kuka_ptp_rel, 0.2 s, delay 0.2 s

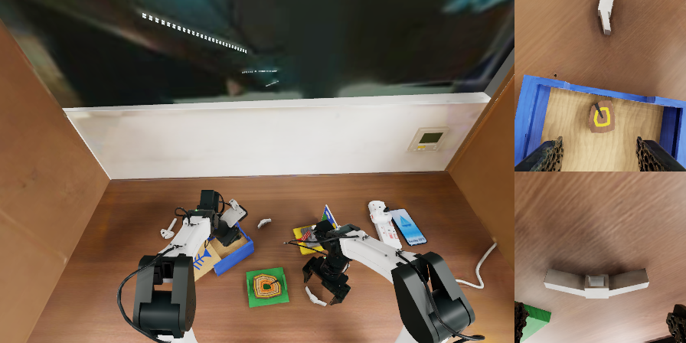R joints 21 101 61 -58 -18 64, 222 -104 51, -25 23 -94, -69 -72 0, 87. L joints -3 103 70 -35 20 41, 403 177 98, 34 -36 -87, -73 -68 0, 43. Camera -49 68 882, 69 2 -72, 0 -100 -3

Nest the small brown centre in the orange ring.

R: GRIP(87.6)
L: PTP_REL {A1 -0.04, A2 0.59, A3 -0.21, A4 0.73, A5 -0.01, A6 -0.04}
L: GRIP(42.4)
